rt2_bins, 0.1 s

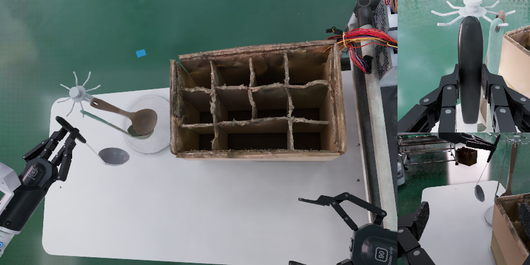R 352 -44 465, 15 98 -13, 99 -15 -2, 95. L 524 461 379, 89 -37 -26, -38 -92 -1, 23. Camera 431 -19 983, 15 25 -96, 5 -97 -25

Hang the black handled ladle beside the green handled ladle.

0 128 128 128 128 128 128 0 129 127 127 128 128 128 255
